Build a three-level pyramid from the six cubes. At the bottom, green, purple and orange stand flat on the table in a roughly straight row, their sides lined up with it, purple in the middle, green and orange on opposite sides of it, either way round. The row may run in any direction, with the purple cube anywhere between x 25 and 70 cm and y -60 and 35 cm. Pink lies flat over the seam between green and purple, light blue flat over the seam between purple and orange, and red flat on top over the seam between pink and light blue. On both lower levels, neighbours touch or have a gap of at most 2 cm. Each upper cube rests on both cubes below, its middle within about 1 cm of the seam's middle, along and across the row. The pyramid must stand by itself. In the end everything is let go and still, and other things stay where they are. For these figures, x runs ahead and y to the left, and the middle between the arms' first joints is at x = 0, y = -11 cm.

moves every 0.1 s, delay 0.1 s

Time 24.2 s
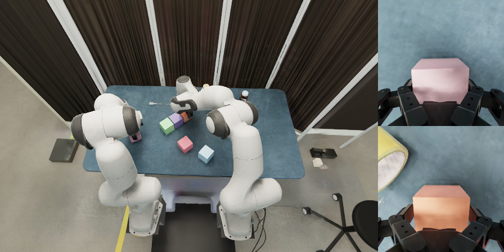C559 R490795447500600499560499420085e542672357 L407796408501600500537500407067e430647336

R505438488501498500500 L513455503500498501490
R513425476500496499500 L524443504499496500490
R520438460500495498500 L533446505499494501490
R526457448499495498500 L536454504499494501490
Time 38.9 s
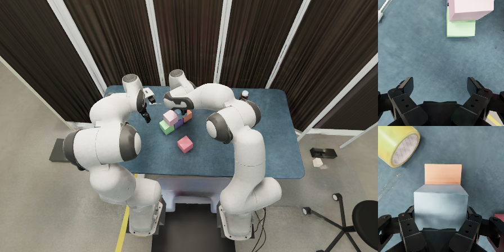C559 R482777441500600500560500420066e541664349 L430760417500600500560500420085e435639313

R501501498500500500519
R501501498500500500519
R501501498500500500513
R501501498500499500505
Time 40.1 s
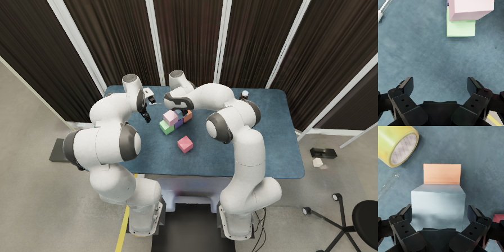C559 R482777440500600500561499420085e541663349 L430760417500600500560500420085e435639313

R500455500
R502438489
R503428477
R504445461
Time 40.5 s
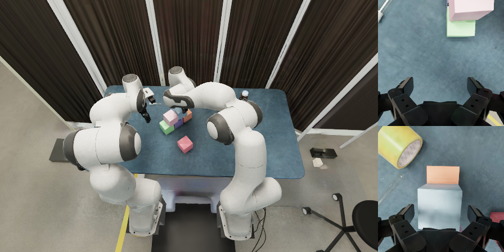C559 R483768441501600501561500421085e541660346 L430760417500600500560500420085e435639313

R507466448
R511486441497500501500
R513500439497500501500
R513506441
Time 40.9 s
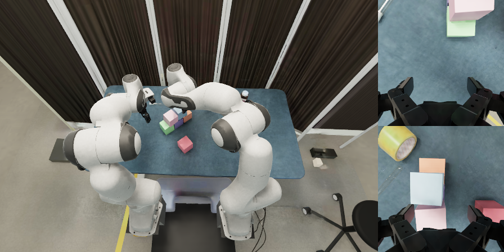C559 R483758430502600501562499421085e544652336 L430760417500600500560500420085e435639313

R512508443
R511510445500501503500
R511512446500502503500
R510512447501502503500
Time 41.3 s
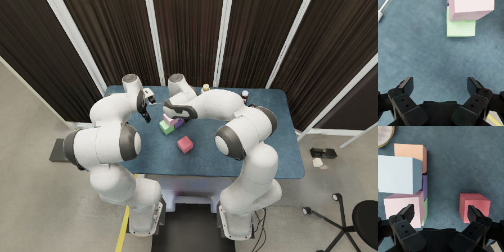C559 R486762415503600499563497422085e546646327 L430760417500600500560500420085e435639313

R510516450501502503500
R509519452501502502500
R508521454501503502500
R506525460501503502500
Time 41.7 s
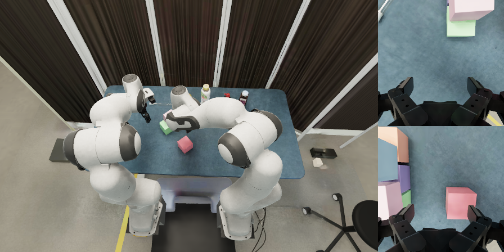C559 R489768401502600499563497423085e547643320 L430760417500600500560500420085e435639313

R504525467501503502500
R503524475501503503500
R501520481501502502500
R500516486501502502500
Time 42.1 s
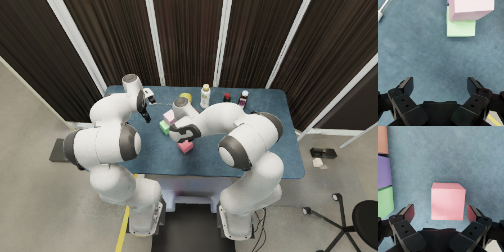C559 R491777392502600498563498422085e547643319 L430760417500600500560500420085e435639313

R497513491501502502500
R496512495501502502500
R495512498
R495512499
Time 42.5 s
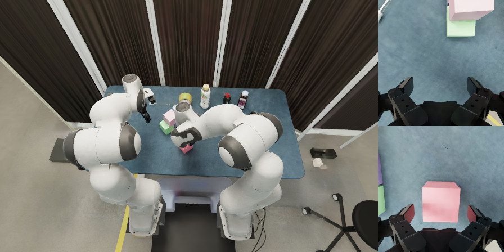C559 R492781388501600499563498422085e547643319 L430760417500600500560500420085e435639313

R495512500
R495512500
R496511500
R496508501
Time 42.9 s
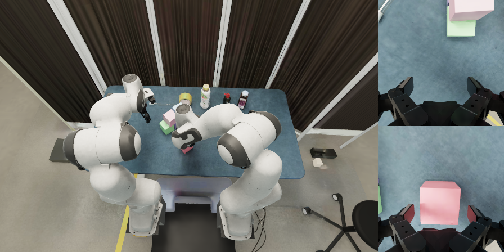C559 R492784388501600498563498422085e546644321 L430760417500600500560500420085e435639313

R496505502
R496502502
R496501503
R496501503
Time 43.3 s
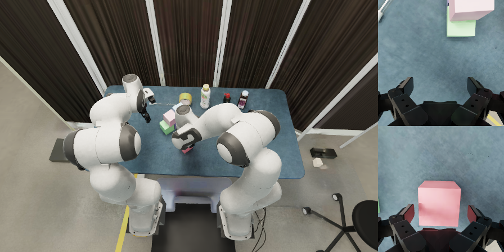C559 R492785387501600498563498422085e546644322 L430760417500600500560500420085e435639313

R496501503
R496501503
R496501503
R497501502
R498501501
hold
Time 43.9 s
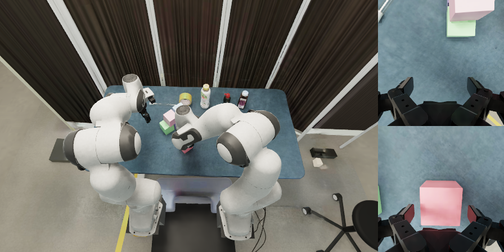C559 R491785388500600499562499422085e546644322 L430760417500600500560500420085e435639313

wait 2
R500502502
R500504502
R500509503
R499514503
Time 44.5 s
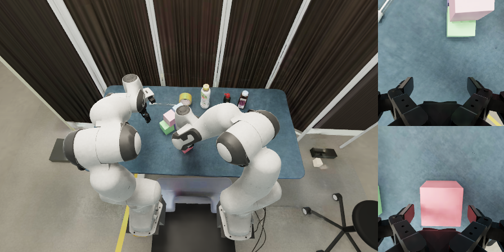C559 R491786388500600499562500421085e545645323 L430760417500600500560500420085e435639313

R498521503
R497528504
R497525504
R496521504
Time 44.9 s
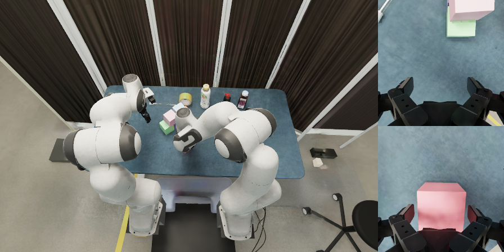C559 R491791388500600500562500421085e544646327 L430760417500600500560500420085e435639313

R496512505500500500460
R497505505500500500460
R497501505500500500460
R498499504500500500460
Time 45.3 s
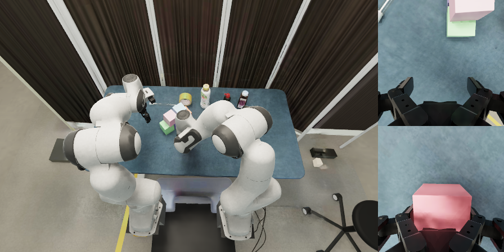C559 R491796388500600499562499422070e543649331 L430760417500600500560500420085e435639313

R498499504500500500460
R499499504500500500460
R499499503500500500460
R499499503
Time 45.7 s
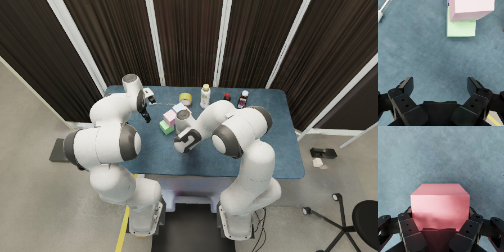C559 R491796389500600499562499422068e543649331 L430760417500600500560500420085e435639313

R499499503
R499499503
R499499503
R499482503
R499465502
R500443500
R502425497
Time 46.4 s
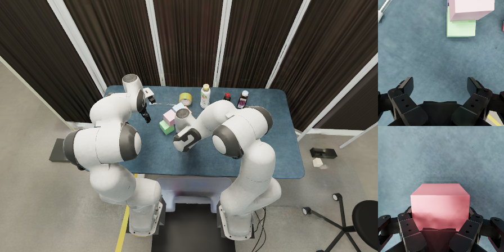C559 R490793390500600500561500421068e544648329 L430760417500600500560500420085e435639313

R503414499
R503411502499499499490
R500417513
R496425523499500500490
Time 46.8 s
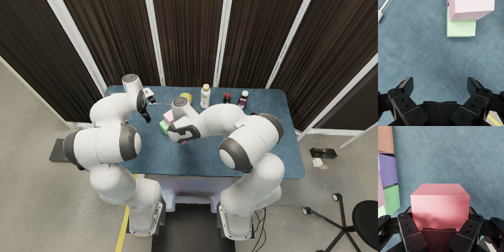C559 R488771394500600501561501420068e547642316 L430760417500600500560500420085e435639313

R492447531
R489466535497499501490
R487480537496498501490
R490492527495498500490
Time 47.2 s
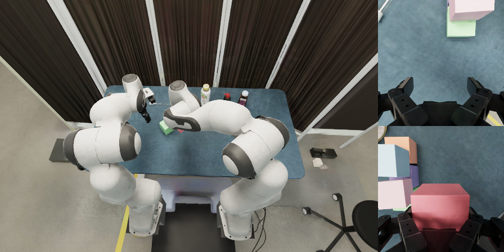C559 R486753403500600504559503420068e548641313 L430760417500600500560500420085e435639313

R489499531495498500490
R488503536496498499490
R487503542496498499490
R489502534497498499490
